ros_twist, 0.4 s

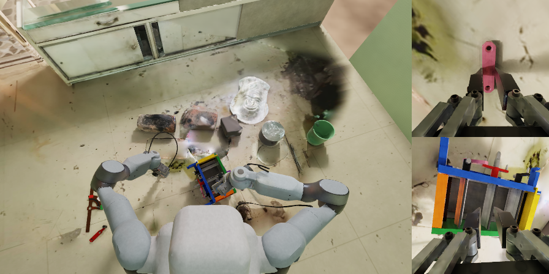R 324 -72 269, 16 26 -95, 74 61 29, 19. L 438 292 14, 0 0 -100, -87 49 0, 16. Camera 46 15 1509, 41 -2 -91, 0 -100 2

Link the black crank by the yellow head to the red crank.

right_twist: {linear: {x: 0.000, y: 0.000, z: 0.000}, angular: {x: 0.00, y: 0.00, z: 0.00}}
right_gripper: {position: 0.020}
left_twist: {linear: {x: 0.001, y: -0.001, z: 0.028}, angular: {x: -0.01, y: 0.00, z: 0.00}}
left_gripper: {position: 0.002}
